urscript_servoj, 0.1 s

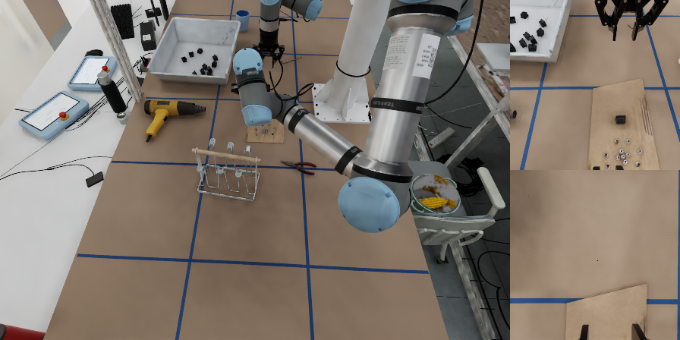R joints 26 -43 106 -112 107 162, 357 -30 188, 0 0 -100, -100 1 0, 44. L joints -54 -99 -114 -132 -142 13, 417 275 280, 0 -57 -83, -100 1 0, 17. Camera 377 1111 1000, 2 -57 -82, -100 -3 0
servoj([0.4500, -0.7513, 1.8578, -1.9632, 1.8714, 2.8282]) # right
rq_move(128) # right
servoj([-0.9507, -1.7233, -1.9867, -2.3041, -2.4870, 0.2355]) # left
rq_move(207) # left

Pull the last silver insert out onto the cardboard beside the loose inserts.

halt
